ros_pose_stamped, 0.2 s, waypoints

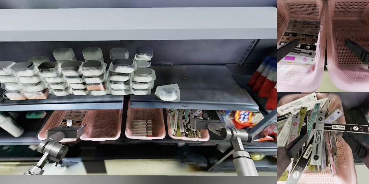R 630 -384 136, 70 -7 -71, -9 -100 1, 69. L 593 399 125, 73 2 -68, 2 -100 -1, 92. Base. Camera 141 0 871, 71 1 -70, 1 -100 0
right_pose: {position: {x: 0.6298, y: -0.3844, z: 0.1361}, orientation: {x: 0.924, y: -0.040, z: 0.380, w: 0.022}}
right_gripper: {position: 0.0692}
left_pose: {position: {x: 0.5931, y: 0.3987, z: 0.1248}, orientation: {x: -0.917, y: -0.006, z: -0.399, w: 0.010}}
left_gripper: {position: 0.0920}
base: {forward: 0.0000, left: 0.0000, turn_left: 0.000}

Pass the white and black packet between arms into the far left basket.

right_pose: {position: {x: 0.6373, y: -0.3782, z: 0.1281}, orientation: {x: 0.924, y: -0.053, z: 0.379, w: 0.028}}
right_gripper: {position: 0.0408}
left_pose: {position: {x: 0.5932, y: 0.3987, z: 0.1249}, orientation: {x: -0.917, y: -0.006, z: -0.399, w: 0.010}}
base: {forward: -0.0001, left: -0.0001, turn_left: 0.000}
